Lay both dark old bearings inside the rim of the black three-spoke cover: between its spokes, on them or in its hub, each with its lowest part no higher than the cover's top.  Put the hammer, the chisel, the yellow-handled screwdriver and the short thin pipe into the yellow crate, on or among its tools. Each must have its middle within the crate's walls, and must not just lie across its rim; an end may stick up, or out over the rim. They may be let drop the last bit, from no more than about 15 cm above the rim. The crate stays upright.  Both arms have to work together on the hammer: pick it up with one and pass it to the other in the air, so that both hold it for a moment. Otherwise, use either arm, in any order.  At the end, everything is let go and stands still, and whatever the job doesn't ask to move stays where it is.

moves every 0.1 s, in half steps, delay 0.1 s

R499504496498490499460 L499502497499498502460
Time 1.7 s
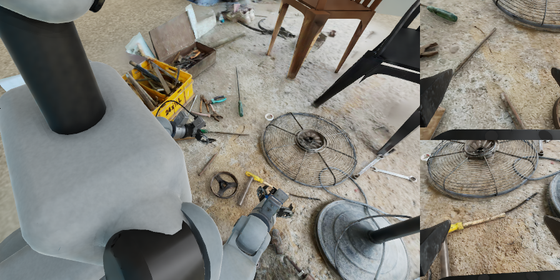C554 R569698323556558559572501431102e477641204 L503702405569562538549500413102e370642337

R499508491494482498460 L497506495497498503460
R503516478489466494464 L497508489494496504460
R500522475487452494484 L496510486494494504473
R508528463484444491494 L498512480492492506485e504502506
R506530462484440491500 L495516477491490510493e505504512
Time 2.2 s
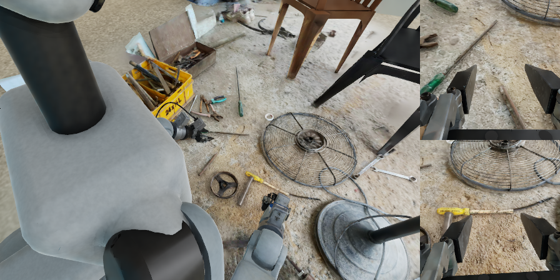C554 R567701320537561570590495456057e492633195 L501705403565566539552498415051e371643334

R507532460482438490500 L496516473490492511500
R504534461482438490500e612442490 L495518471488490511500
R506532462482438490500 L493522468486486512500
R506534462482438490500 L492526466485484514500e516512522
R508530463484438491500 L492526466485484514500e501504576
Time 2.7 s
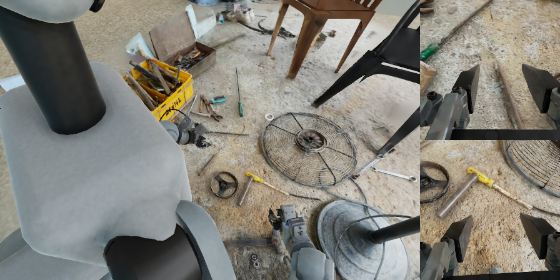C554 R566708311499569572598485516056e519619190 L498711396551577537562496422047e376645333

R510530463483438493500 L491526468489488515500
R511528466482440490500 L496524467487490513500
R512526470484440491500 L494524467487490513500e520510542
R505526472486438491500 L491522476489490513500e523510533
R509528471486438491500 L495520475490490511500
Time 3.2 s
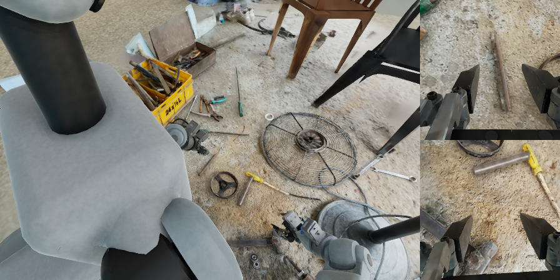C554 R566715301468580550570485570056e535620202 L494718388536588532573495431047e379647345

R505526470483438493500 L496518480491490510500
R507526473484440491500 L497518476491492510500e522510511
R506524475486442491500e551492558 L495516484493492508500e517506520
R502524473485444493500e549484556 L498512487494494506500
R504520474487452494500 L497510491496496505500
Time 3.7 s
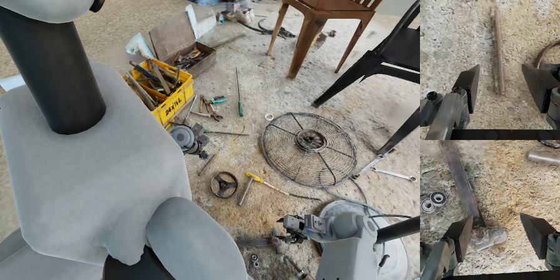C554 R566722293455588516520493598056e545623217 L492723383526593527578497438047e384650348

R502516482491460495500 L499508491497496503500e508500528
R500512485493472496500 L498508493497496503500e504496545
R499508491494482498500e528476517 L499504497499498504500
R499504496496492499500e524474510 L501502496
R507502492 Le501498515
